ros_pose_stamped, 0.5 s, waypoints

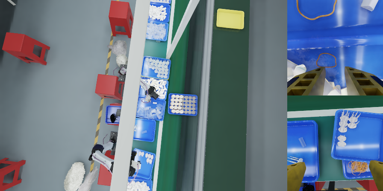R 277 -447 305, 49 -1 -87, -2 -100 0, 94. L 344 182 40, 0 0 -100, -100 7 0, 28. Camera 303 -4 1453, -1 11 -99, 99 12 0
right_pose: {position: {x: 0.2775, y: -0.4471, z: 0.3055}, orientation: {x: 0.968, y: -0.009, z: 0.251, w: 0.001}}
right_gripper: {position: 0.0943}
left_pose: {position: {x: 0.3435, y: 0.1819, z: 0.0401}, orientation: {x: -0.681, y: 0.732, z: 0.002, w: 0.000}}
left_gripper: {position: 0.0282}

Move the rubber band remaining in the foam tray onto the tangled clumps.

right_pose: {position: {x: 0.2774, y: -0.4470, z: 0.3056}, orientation: {x: 0.968, y: -0.008, z: 0.251, w: 0.001}}
right_gripper: {position: 0.0944}
left_pose: {position: {x: 0.3413, y: 0.1827, z: 0.0068}, orientation: {x: -0.680, y: 0.734, z: 0.003, w: 0.000}}
left_gripper: {position: 0.0278}
